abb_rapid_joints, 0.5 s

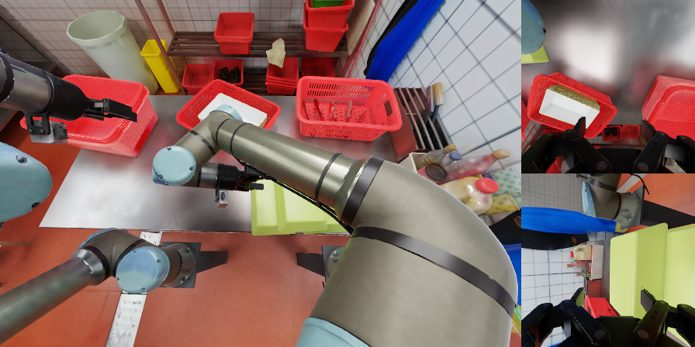R joints 143 -68 86 -49 -127 71, 260 -27 238, 6 -91 -41, -3 41 -91, 87. L joints 71 -127 113 -104 -82 -15, 374 381 406, 47 -1 -88, 2 100 0, 87. Camera 57 -12 753, 41 2 -91, 2 -100 -1
T_ROB_R: MoveAbsJ [143.4,-67.6,85.9,-48.7,-126.7,71.5], vmax, fine, tool0;
T_ROB_R: g_MoveTo 87.3;
T_ROB_L: MoveAbsJ [71.4,-126.7,112.8,-103.8,-82.4,-15.0], vmax, fine, tool0;
T_ROB_L: g_MoveTo 87.0;

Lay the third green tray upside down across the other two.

T_ROB_R: MoveAbsJ [144.5,-67.1,78.5,-41.4,-125.8,72.2], vmax, fine, tool0;
